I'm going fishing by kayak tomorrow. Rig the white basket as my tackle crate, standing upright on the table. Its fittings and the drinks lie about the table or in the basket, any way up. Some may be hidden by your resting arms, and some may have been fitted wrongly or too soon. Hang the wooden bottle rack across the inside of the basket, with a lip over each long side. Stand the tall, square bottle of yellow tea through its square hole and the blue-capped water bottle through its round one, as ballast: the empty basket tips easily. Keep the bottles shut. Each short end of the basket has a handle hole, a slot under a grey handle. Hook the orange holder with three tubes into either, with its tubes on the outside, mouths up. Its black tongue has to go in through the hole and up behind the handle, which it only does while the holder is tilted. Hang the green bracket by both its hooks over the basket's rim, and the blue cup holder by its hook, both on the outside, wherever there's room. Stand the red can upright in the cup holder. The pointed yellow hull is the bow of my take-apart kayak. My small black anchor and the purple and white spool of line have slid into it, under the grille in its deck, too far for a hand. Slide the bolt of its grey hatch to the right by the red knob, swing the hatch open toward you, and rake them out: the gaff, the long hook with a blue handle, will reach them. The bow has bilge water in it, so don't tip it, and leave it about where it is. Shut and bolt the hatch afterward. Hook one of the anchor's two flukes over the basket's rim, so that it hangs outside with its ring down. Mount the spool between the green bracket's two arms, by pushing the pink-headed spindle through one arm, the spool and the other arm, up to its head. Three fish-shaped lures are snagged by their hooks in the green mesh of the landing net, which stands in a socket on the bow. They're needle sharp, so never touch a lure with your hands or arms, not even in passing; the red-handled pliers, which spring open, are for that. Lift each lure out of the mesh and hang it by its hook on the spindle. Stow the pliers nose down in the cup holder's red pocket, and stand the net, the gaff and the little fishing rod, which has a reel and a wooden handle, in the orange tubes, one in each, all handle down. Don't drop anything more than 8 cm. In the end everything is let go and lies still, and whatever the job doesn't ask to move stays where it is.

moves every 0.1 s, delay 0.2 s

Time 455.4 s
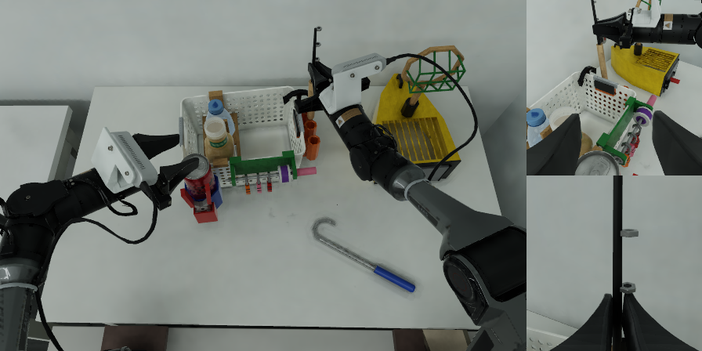C564 R521651380464508593593501536005 L467640328577529557560499420049

R500474500510500504495
R500474500510500504495
R500474500510499504495
R500475500509500504495
R500477500508500504495
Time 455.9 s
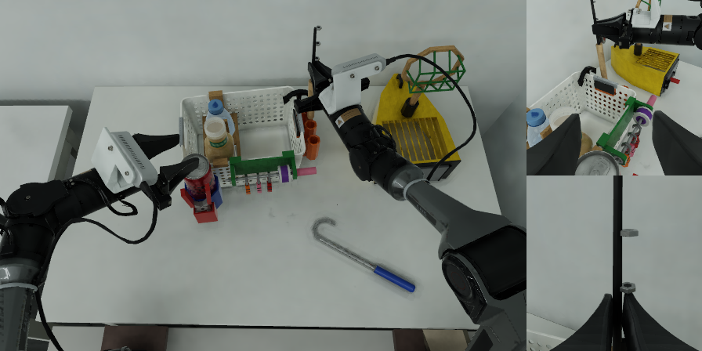C564 R521651381464507593593501536005 L467640328577529557560499420049

R501478499507500503495
R501481499505500503495
R500486499503500502495
R501489499
R500491499
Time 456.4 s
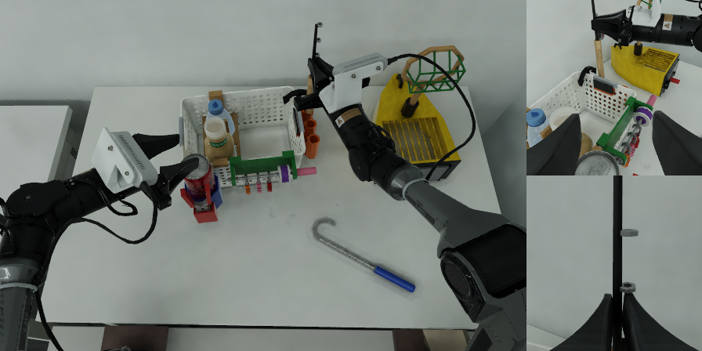C564 R521648381464501593593501536005 L467640328577529557560499420049

R500493500
R500496500
hold
hold
hold
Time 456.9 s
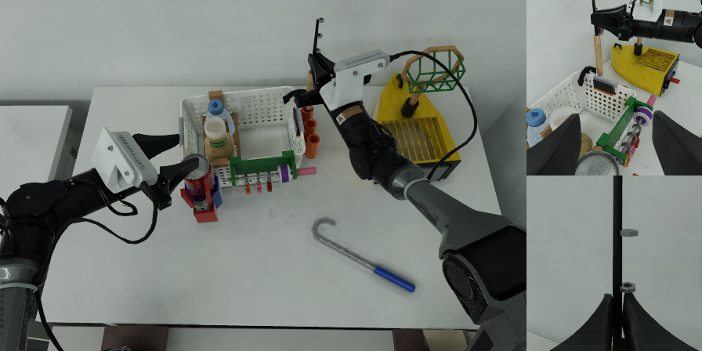C564 R521645381464499593593501536005 L467640328577529557560499420049

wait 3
R501503502501500500495
R500504503502499501495
R500505503
R501508504502500500495
R501511504
R501511504
R501510503
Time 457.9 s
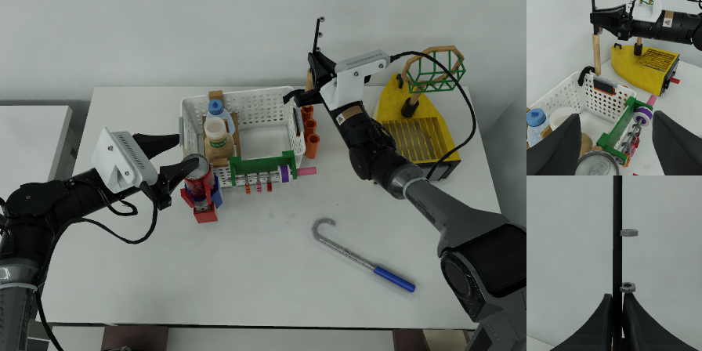C564 R521645381463496593593502537005 L467640328577529557560499420049

R501508502
R502507502
R502507501
R502507501
R501506501
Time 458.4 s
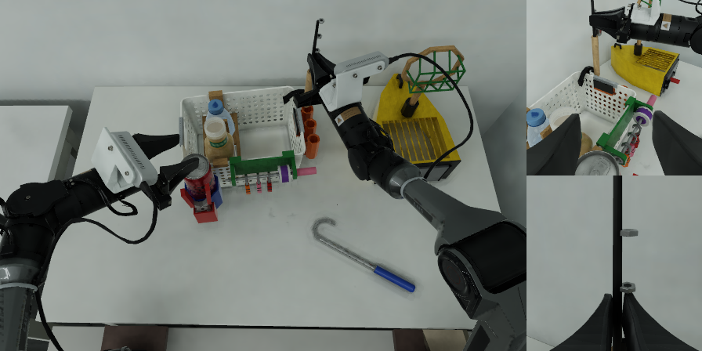C564 R521646382463495593593502537005 L467640328577529557560499420049

R501505501
R500504500
hold
hold
hold
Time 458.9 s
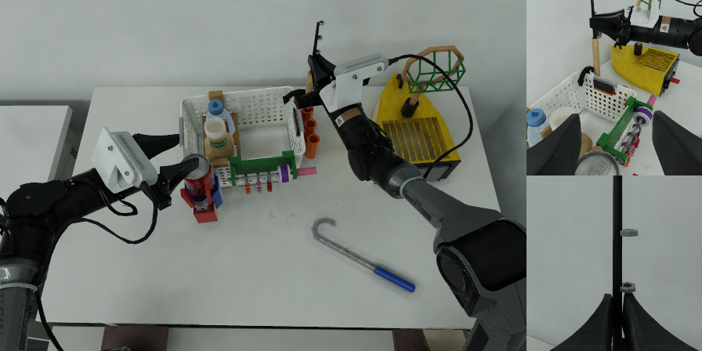C564 R521648382464496593593501536005 L467640328577529557560499420049

hold
R500501500
R500503500
R500503500
R500504500
R500504500
R500504500
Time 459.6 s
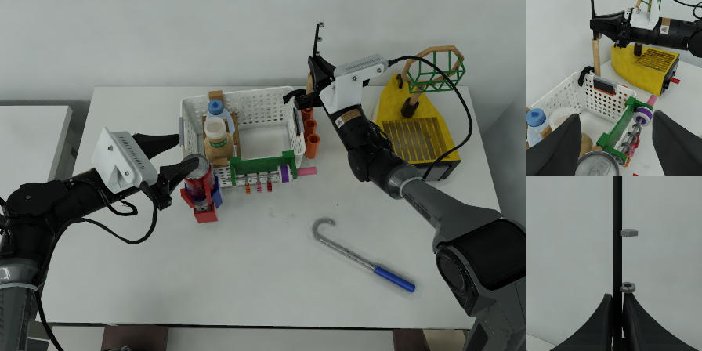C564 R521649382464496593593501536005 L467640328577529557560499420049

R500504500
R500504500
R500504500
R500504500
R500504500
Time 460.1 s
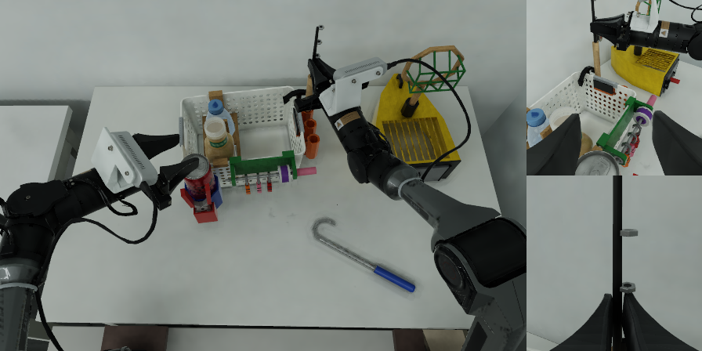C564 R521650382464496593593501536005 L467640328577529557560499420049

R500503500
R500502500
hold
hold
hold
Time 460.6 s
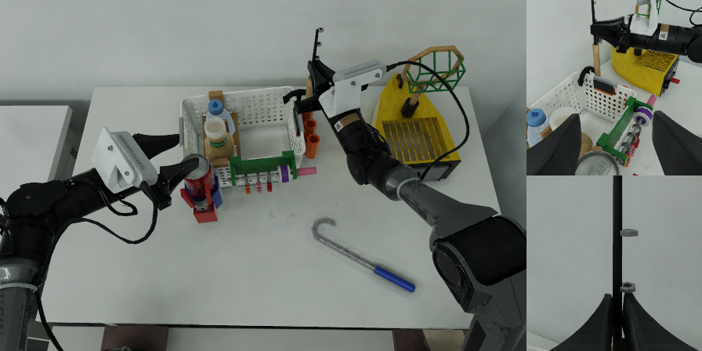C564 R521651382464496593593501536005 L467640328577529557560499420049

R501504500
R501508500500500501495
R501511499
R501512499
R500512500
R500514500
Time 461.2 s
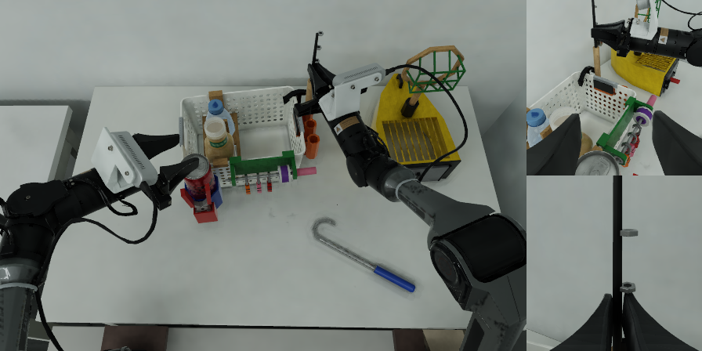C564 R521654382463495593593501537005 L467640328577529557560499420049

R500515500
R500515500
R500514500
R500512500
R499510500
